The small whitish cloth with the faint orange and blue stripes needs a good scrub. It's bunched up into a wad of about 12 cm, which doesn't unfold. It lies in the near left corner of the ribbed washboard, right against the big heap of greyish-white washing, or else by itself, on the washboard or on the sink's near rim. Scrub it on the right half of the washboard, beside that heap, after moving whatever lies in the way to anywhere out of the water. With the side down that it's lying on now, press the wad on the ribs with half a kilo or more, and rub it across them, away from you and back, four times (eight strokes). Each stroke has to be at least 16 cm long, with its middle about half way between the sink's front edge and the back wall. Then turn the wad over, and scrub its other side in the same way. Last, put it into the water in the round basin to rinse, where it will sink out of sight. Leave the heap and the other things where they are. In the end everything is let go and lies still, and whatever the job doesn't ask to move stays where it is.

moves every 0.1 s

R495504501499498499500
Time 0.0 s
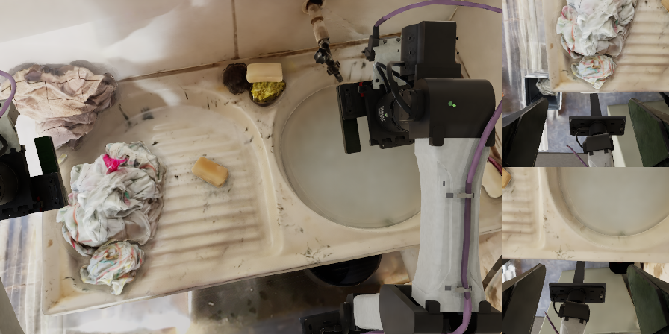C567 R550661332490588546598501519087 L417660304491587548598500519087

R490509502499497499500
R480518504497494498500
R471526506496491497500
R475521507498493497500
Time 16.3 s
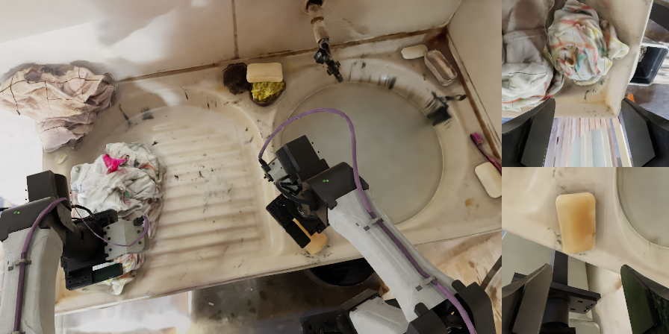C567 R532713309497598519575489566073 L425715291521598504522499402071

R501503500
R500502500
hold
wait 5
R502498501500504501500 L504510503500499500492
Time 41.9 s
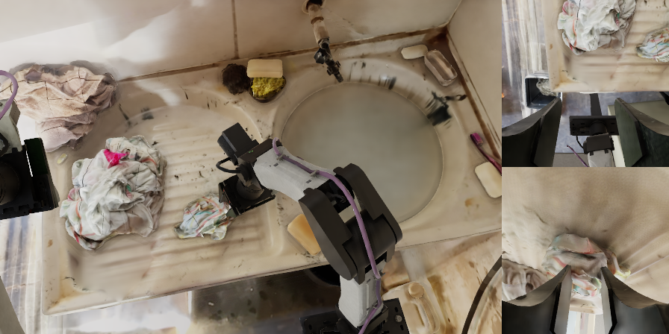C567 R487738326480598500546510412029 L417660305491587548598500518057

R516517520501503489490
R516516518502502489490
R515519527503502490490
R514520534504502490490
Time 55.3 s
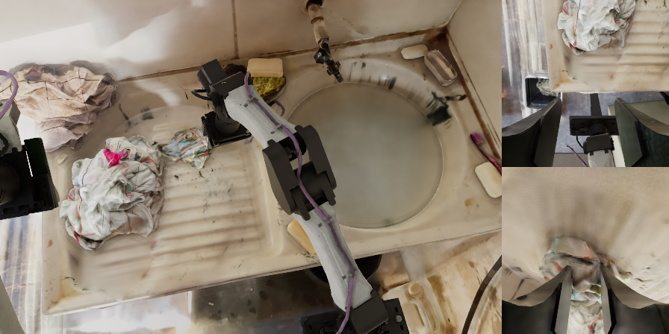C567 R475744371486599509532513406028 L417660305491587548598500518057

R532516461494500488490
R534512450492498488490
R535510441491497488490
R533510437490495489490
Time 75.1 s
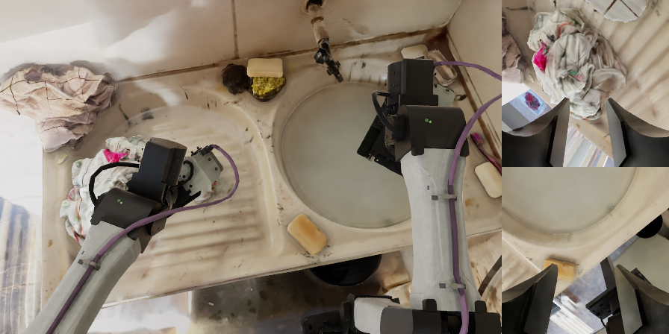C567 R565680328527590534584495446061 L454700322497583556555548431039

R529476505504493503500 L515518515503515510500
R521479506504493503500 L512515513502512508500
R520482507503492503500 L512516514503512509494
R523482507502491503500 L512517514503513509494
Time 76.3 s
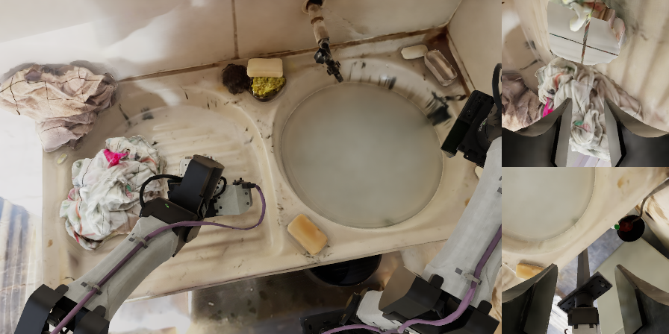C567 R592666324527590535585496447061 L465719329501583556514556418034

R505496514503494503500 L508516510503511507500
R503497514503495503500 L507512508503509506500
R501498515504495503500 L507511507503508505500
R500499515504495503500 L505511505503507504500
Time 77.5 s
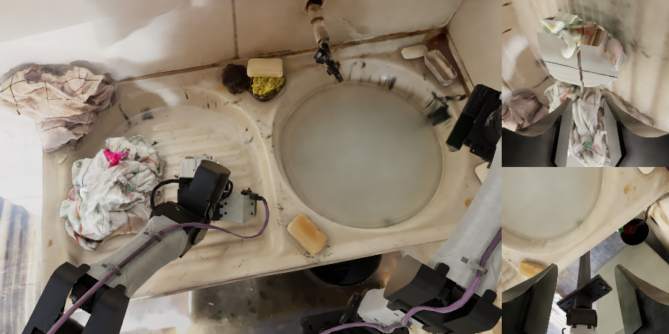C567 R593666327521590538587500451061 L468726333503581558497558419034

R502498502 L502505499
L501504499
L499502500
L499501501
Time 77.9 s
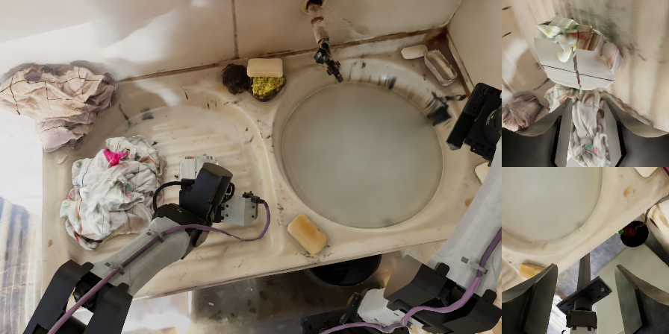C567 R594665328522590539587500451061 L469727333503581558495559419034

hold
hold
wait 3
L500504501
L501508504
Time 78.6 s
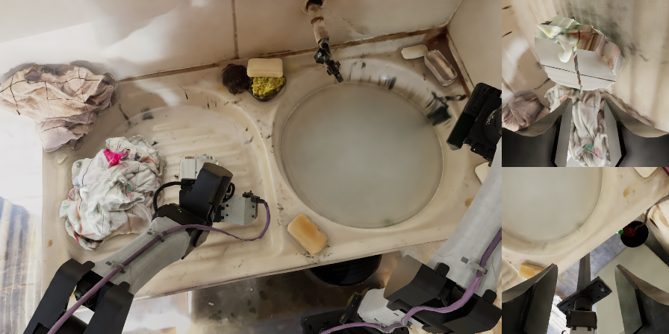C567 R594665327522590539587500451061 L468728333503581559495559419034

L501512506
L501512508
L501509509
L501505508
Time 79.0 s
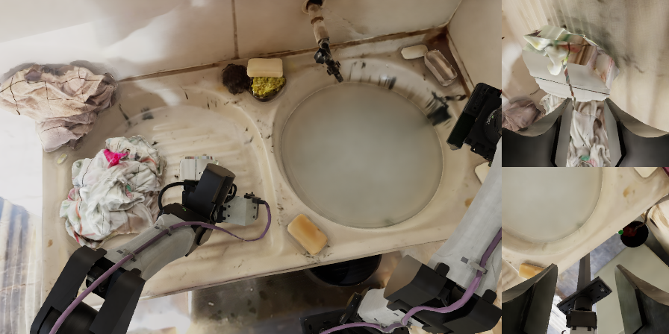C567 R594665327522590539587500451061 L469732334502582558494558418034

L501503509
L501503509
L500504509
L500501508
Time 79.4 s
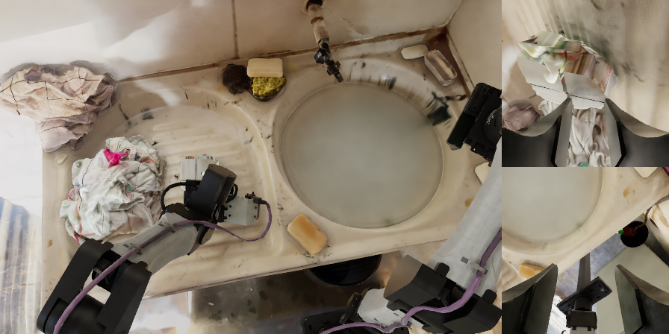C567 R594665328522590539587500451061 L469735335502582558493558419034

L500500509
L500500510
L500500509
L499498508
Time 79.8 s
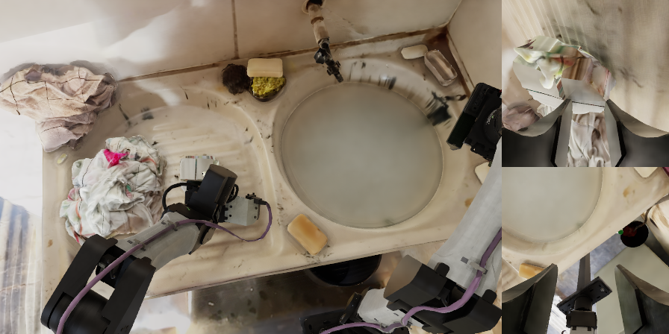C567 R594665327522590539587500451061 L470737335502582557493557418034

L499495508
L499495508502500498500
L499495508
L499495507
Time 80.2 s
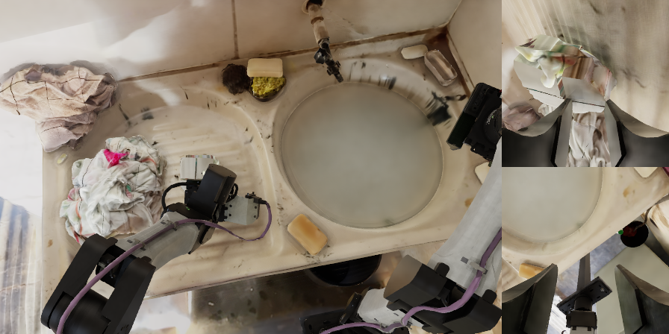C567 R594665327522590539587500451061 L469736336502581558493558419034

L500496506
L502496505
L503496504
L503496504
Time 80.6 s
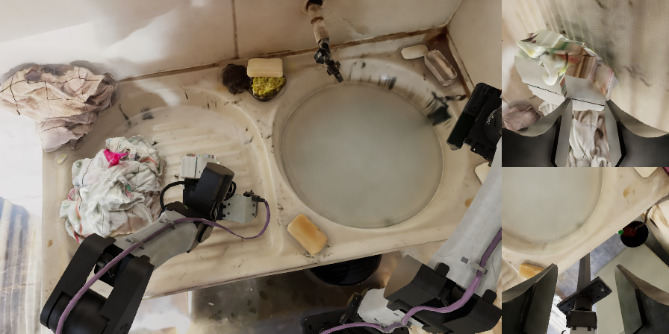C567 R594665327522590539587500451061 L469736337502581559493559419034

L503497503
L502498502
hold
hold
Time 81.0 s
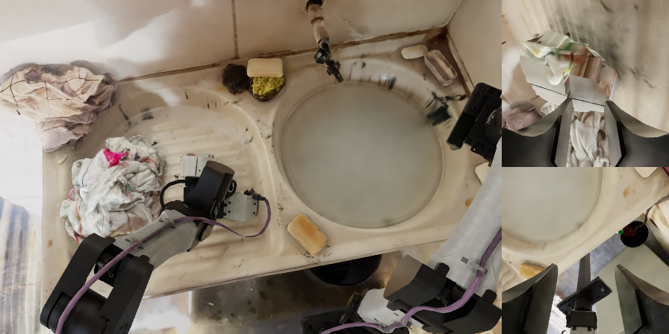C567 R594665328522590539587500451061 L469735337503581559494559419034

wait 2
L500501501
L500502502499500500500
L500505503495499500505
L500509503492499500505
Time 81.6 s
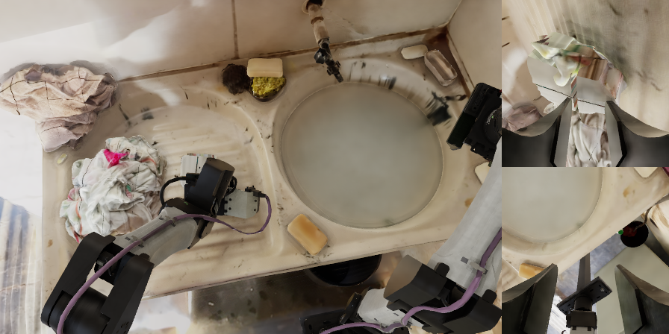C567 R594665328522590539587500451061 L470734340504580560494560420036

L499514497484500501514
L497520487477500502511
L495523479473500502516
L494526471471500503510
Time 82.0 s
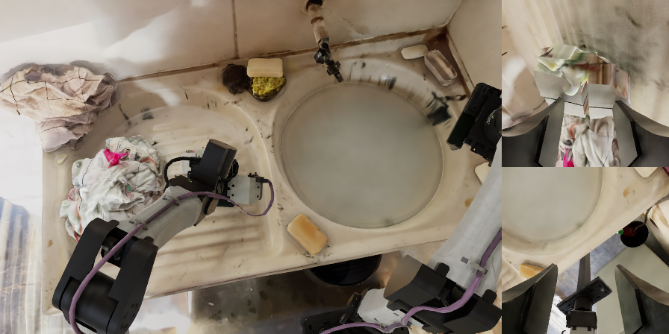C567 R594665328522590539587500451061 L471734344505585552495552415052

L493525468476500503507
L493527466478500503505
L493528465479500503505
L493531465478500503500
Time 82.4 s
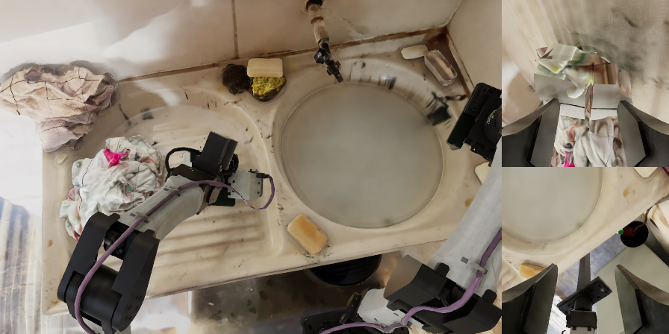C567 R594665328522590539587500451061 L472735344505589545494545411061

L492531464479500503500
L492533463480500503500
L492535462480500503500
L492535462480500503500
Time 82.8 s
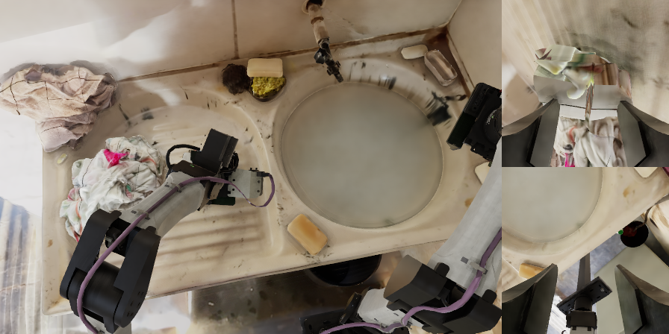C567 R594665328522590539587500451061 L472735345504590543494543410061

L492534462481500503500
L493534461481500503491
L492534461481500503491
L492533462481500503482
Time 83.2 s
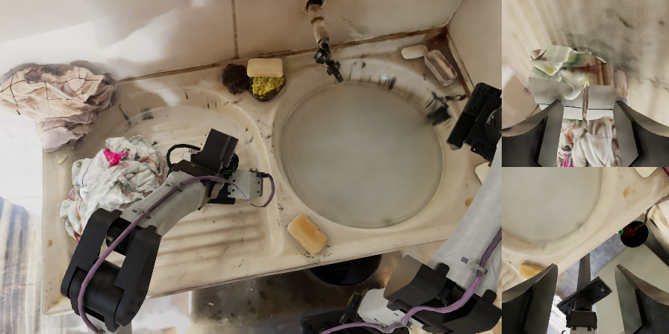C567 R594665328522590539587500451061 L471736344504591541494541409050

L493532464483500503482
L493531465483500503482
L493529467484500502482
L494528468485500502482
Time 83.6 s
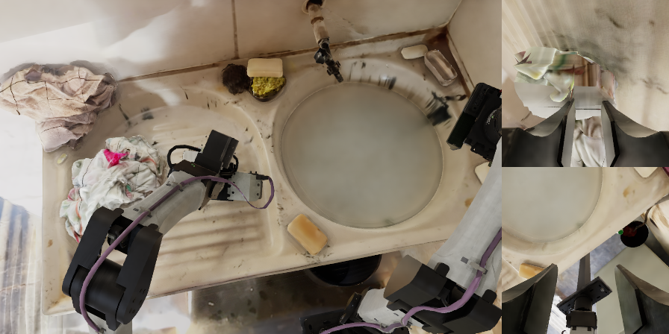C567 R594665328522590539587500451061 L471737343503592539494539408025

L494525470486500502483
L494525470486499502485
L494526469486499502487
L493525468486499502491
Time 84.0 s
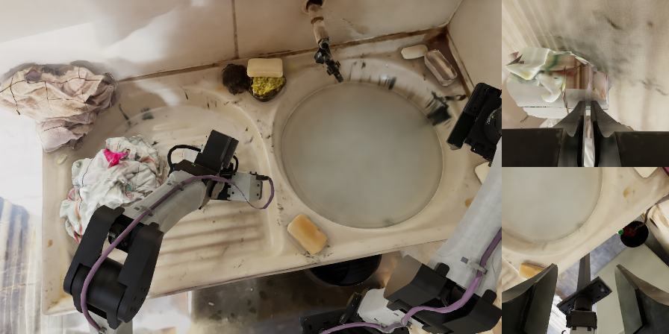C567 R594665328522590539587500451061 L471738342503593538493538408002

L494523470487499502500
L494522471487499502500
L494521472488499502500
L494521472488499502500
L494521472488499502500
L494521472488499502500
L494521472488499502500
L494521472488499502500
L494521472488499502500
L494521472488499502500
L494521472488499502500
L494520472488499502500
L495517477490499502500
L496513481492499501500
L498505488495500501514
L499498496498500500506
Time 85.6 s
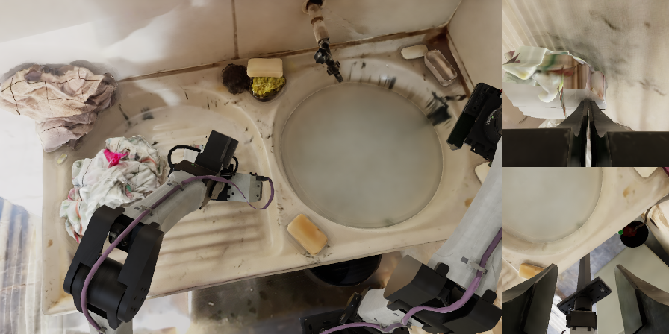C567 R594665327522590539587500451061 L471738342504593537493537407005

L500488501498500500510
L500477505499500501500
L499469517496498502515
L498466527492496502511
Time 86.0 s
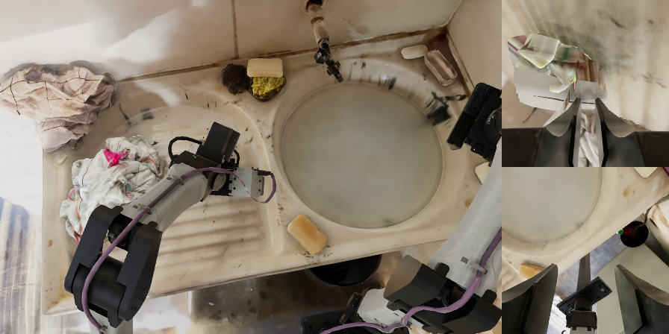C567 R594665327522590539587500451061 L473734345504594534494534406017

L496475524491496502508
L493486510491497503500
L492494494490498504500
L494495494491498504500
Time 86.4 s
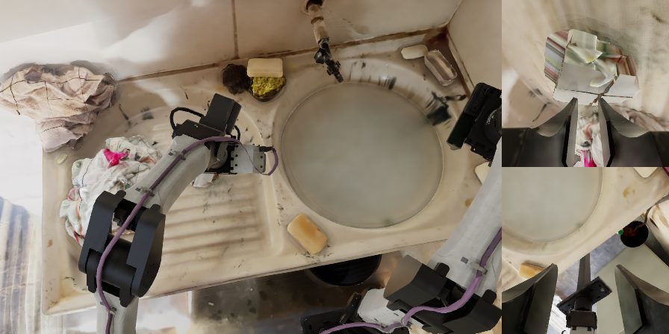C567 R594665327522590539587500451061 L473730352503596528496528404022

L496491501493498503500
L496489504496498502500
L495490501497498502500
L495492498498498502500
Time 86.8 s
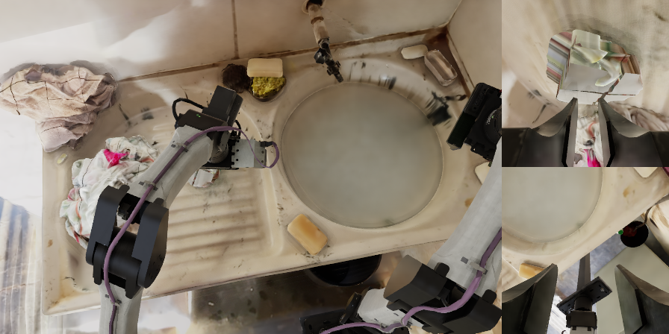C567 R594665327522590539587500451061 L473730353502597524496524403022

L496493498
L497492500
L497492501
L497491501
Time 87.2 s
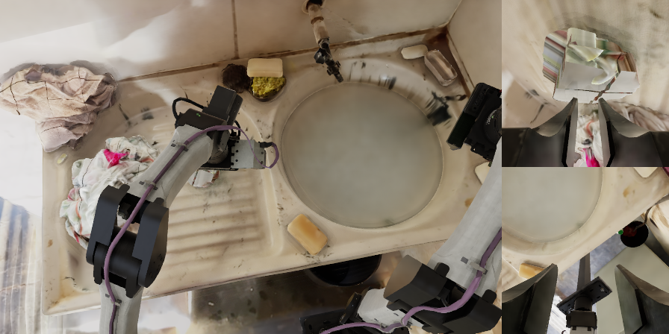C567 R594665327522590539587500451061 L473729352502597522496523403022

L497493501
L497494500
L497495501
L498496501
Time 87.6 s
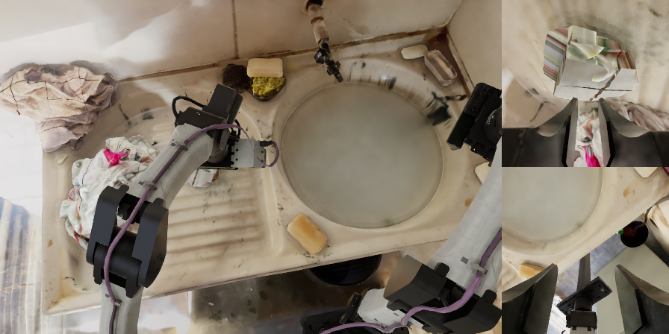C567 R594665327522590539587500451061 L472729352501598522497522403022

L498497502
L498498501
L499498501
L499498501
L499498501
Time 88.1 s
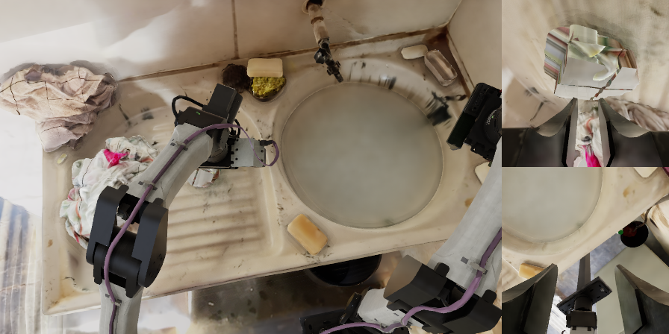C567 R594665327522590539587500451061 L472728352501597522497522403022

L499498501
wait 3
L501499501501504500500
L501500502501509500500
L503501503502516499500
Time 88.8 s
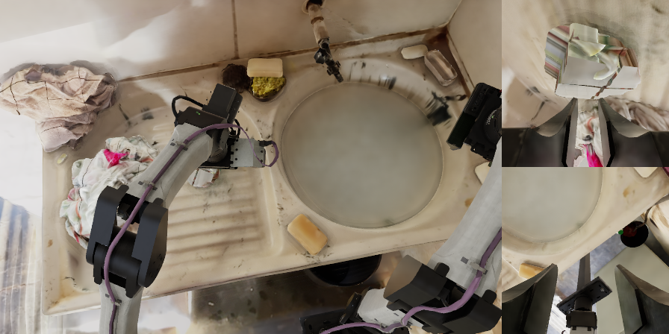C567 R594665327522590539587500451061 L472729352500597522495522403022

L504502505503523499500
L505506504504525499500
L508504507505525497500
L510505506505519495500
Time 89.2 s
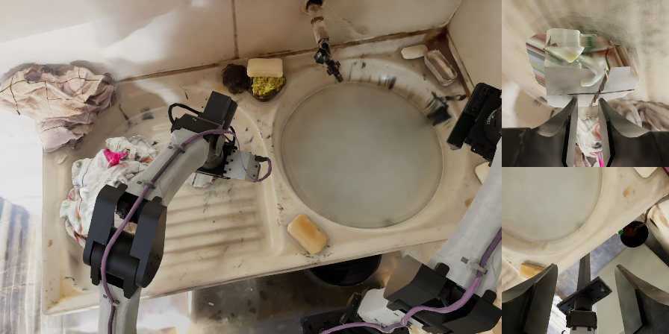C567 R594665327522590539587500451061 L470733352501598520477520405022

L511507504504513495500
L509512497501509495500
L508516493498506496500
L507519490497505496500
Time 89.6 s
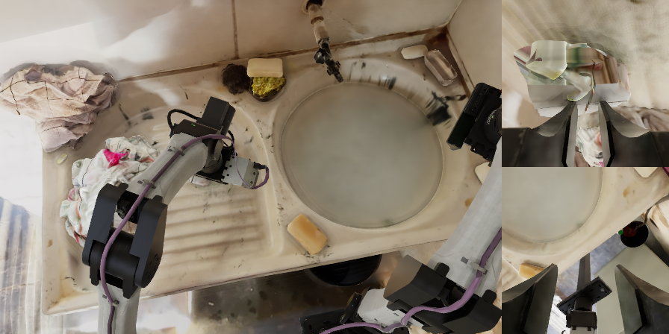C567 R594665327522590539587500451061 L470736351503598519472519406022

L507523487495505496500
L508525481493504496500
L509526475492503496500
L514522465491501496500
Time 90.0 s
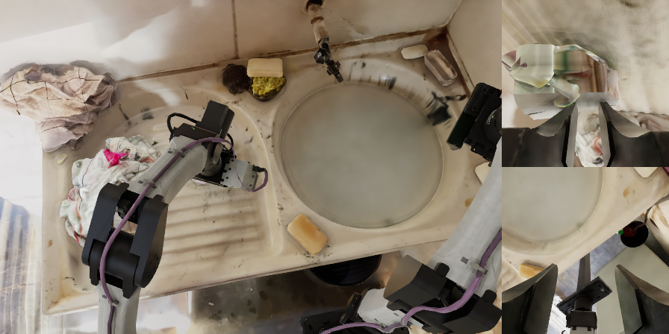C567 R594665327522590539587500451061 L470738350503598519472520406022

L517519453489499497500
L519516442488496498500
L522515435487494498500
L522514432488492499500
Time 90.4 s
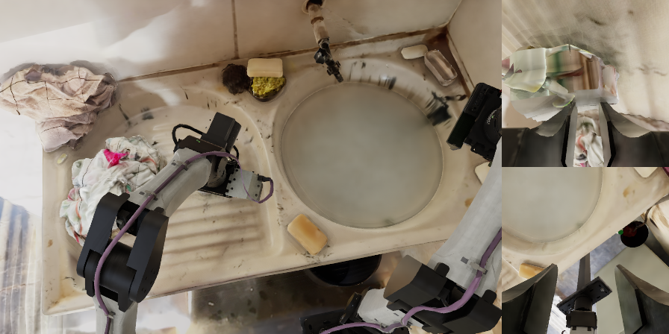C567 R594665327522590539587500451061 L473737341502598519476519405023

L520514436489491499500
L514514447489493499500
L512514453490493498500
L509514456490494499500
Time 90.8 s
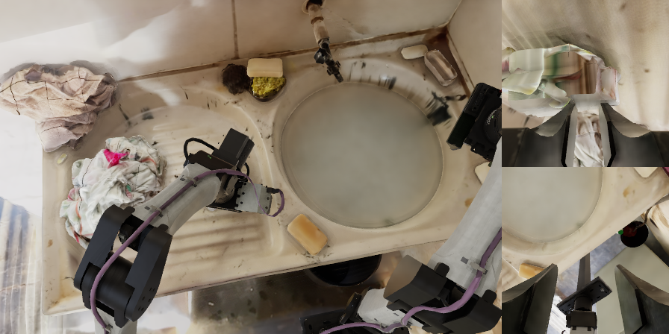C567 R594665327522590539587500451061 L476737333501598518484518403023

L509513455491494499500
L509513457491496499500
L508513460491497499500
L508513464491497499500
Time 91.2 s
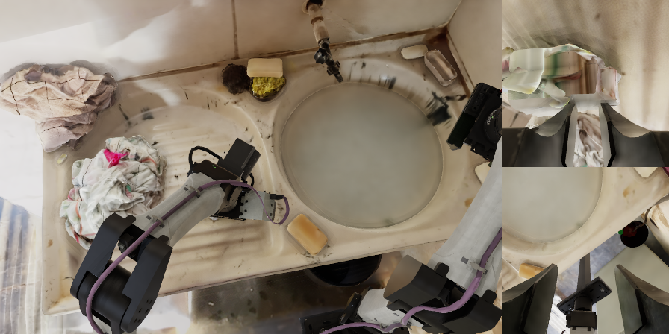C567 R594665327522590539587500451061 L477736327499598518489518402023

L507513465491498499500
L507512465491498499500
L507512464491498498500
L506512466491499499500
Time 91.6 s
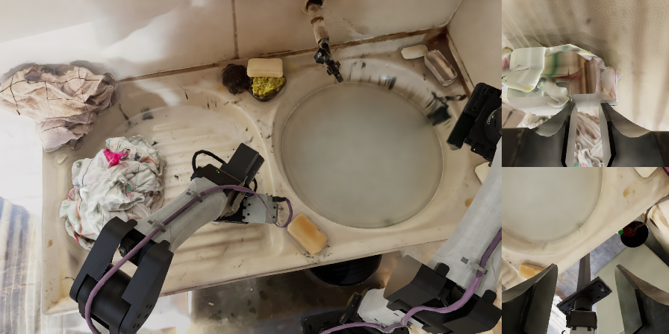C567 R594665327522590539587500451061 L478736325499598519491519402023

L505513469491500499500
L504513472491501499500
L504513473491501499500
L504513473490502499500
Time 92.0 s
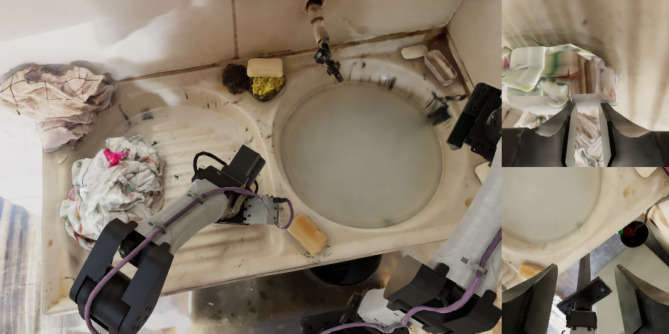C567 R594665327522590539587500451061 L479736324498598519493519402023

L504513473491502499500
L503513475491502499500
L502513476491501499500
L502513477491501499500
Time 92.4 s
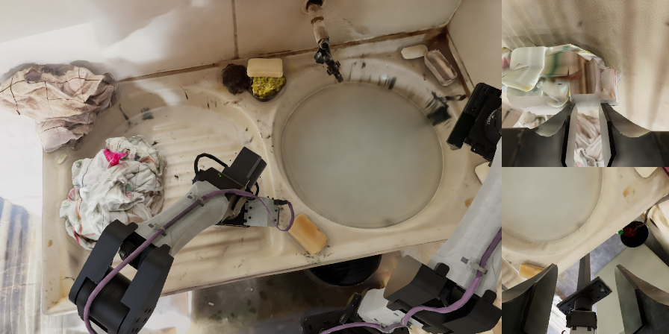C567 R594665327522590539587500451061 L479736323498598519492518402023

L502513477491501499500
L501513478495501498500
L500513478499501498500
L499513478506500498500
L498513481512500499500
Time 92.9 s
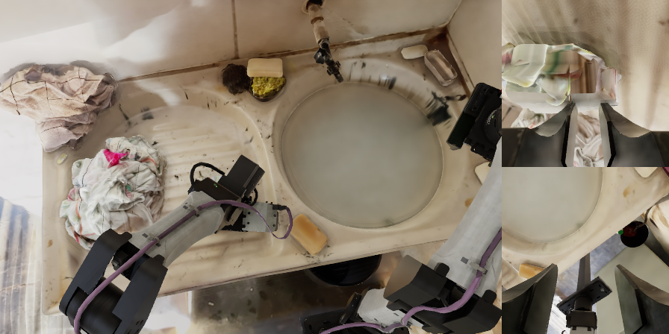C567 R594665327522590539587500451061 L479735321500597526492526404023

L497514484517500499500
L497515486519499499500
L497517488521499500508
L497517489521499500508
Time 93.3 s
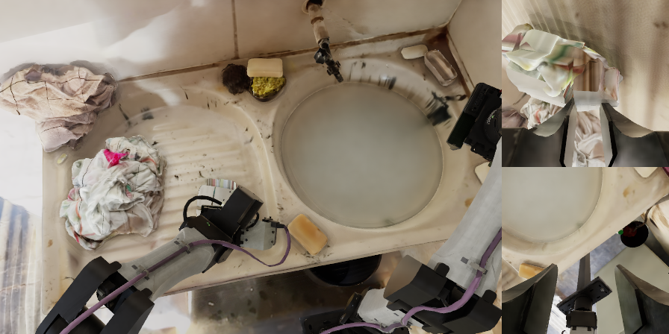C567 R594665327522590539587500451061 L478735319501587550492550414026

L497518489517499500506
L499519488512500499500
L501519489505501497500
L504517491501501496500
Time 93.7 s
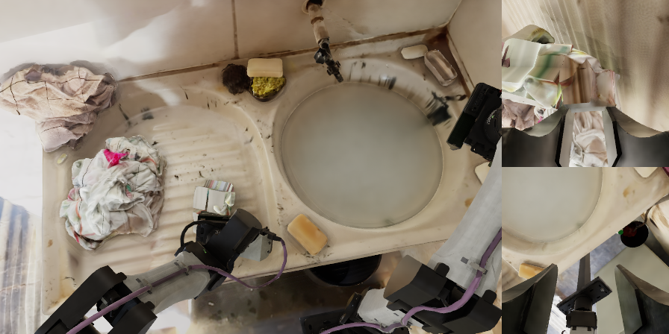C567 R594665327522590539587500451061 L476736318498577564491563423029

L506516492498502496500
L506515491496502496500
L506515491496502497500
L506515491496503497500
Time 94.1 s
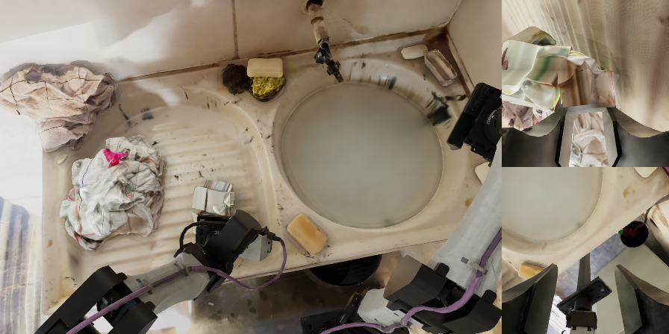C567 R594665327522590539587500451061 L475736318498577564492564424030

L506515491496503497500
L506514492496503497500
L506514491495503498500
L506514491495503498500
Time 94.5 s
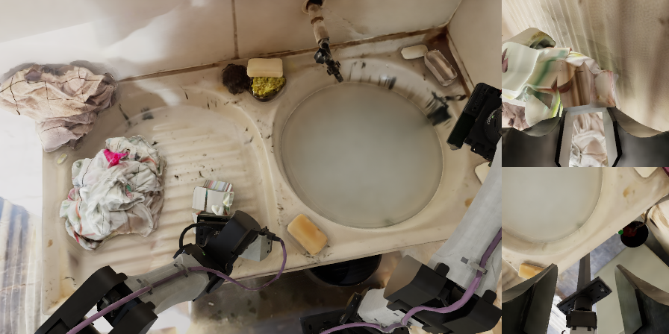C567 R594665327522590539587500451061 L475736318499576565493565424030

L505514491495503498500
L505514491495503498500
L505514491495503498500
L506514492495503498505
L506513492495503498505
L506513493494503498508
L505510495494503498505
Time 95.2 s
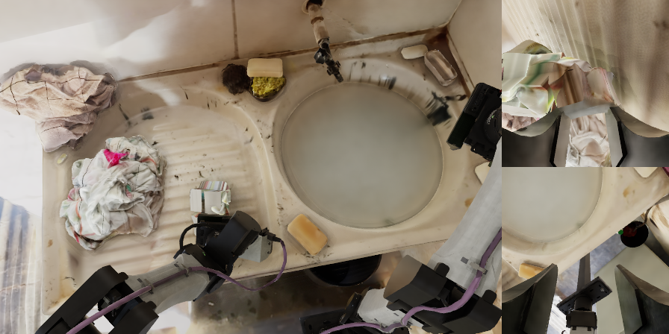C567 R594665327522590539587500451061 L476737318500577564493564423037

L505510496492502498500
L504509497490502499500
L504509499486501499500
L504509499482501499500
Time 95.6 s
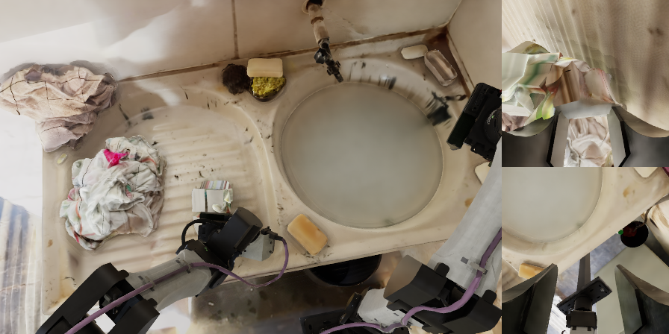C567 R594665327522590539587500451061 L477737318501580559493559420039

L503510498480501499500
L502511496478501499500
L501511494480501499500
L500511493482501500500
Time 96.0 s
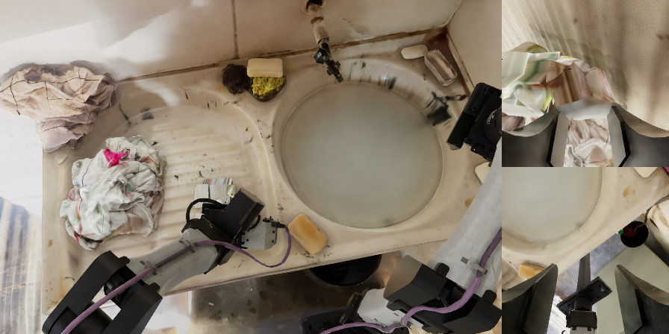C567 R594665327522590539587500451061 L478737320501588547494547412039

L499510491487501500500
L499510490490501500500
L498510490492501500500
L498510490492501500500
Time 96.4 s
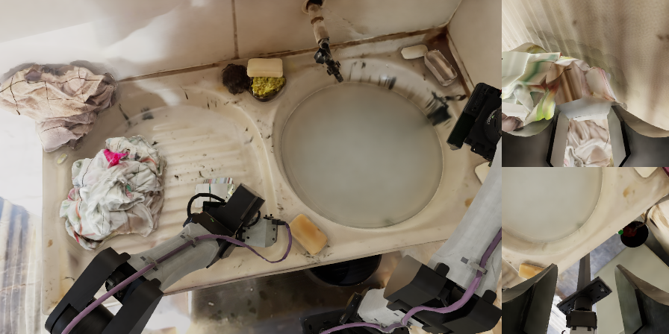C567 R594665327522590539587500451061 L478738320501590544494544411039

L498510491492501500500
L498510491492501500500
L498510491493501501500
L498509491494502501500
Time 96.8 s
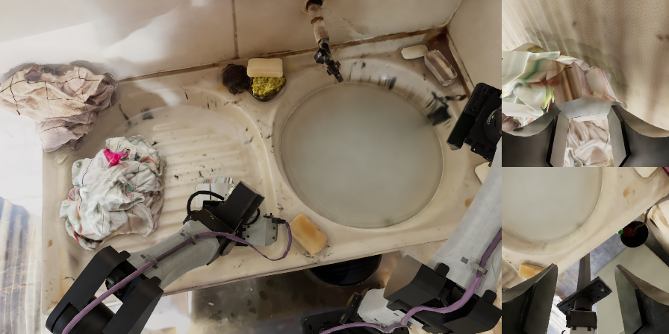C567 R594665327522590539587500451061 L479738320501590543494543410039

L498509491494502501500
L498509491495501501500
L498509491495501501500
L498510490494501501508
L498510489493501501508
